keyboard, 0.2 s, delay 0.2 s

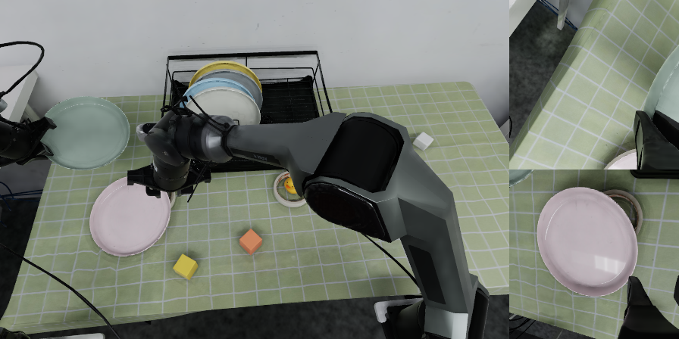R -163 568 301, -28 95 11, 95 26 17, 29. L -432 565 388, 4 92 39, 77 -28 57, 4. Camera 702, 1 85 53, 100 -1 0

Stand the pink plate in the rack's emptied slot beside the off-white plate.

L> a6 f10 s1 k2 l2 x4
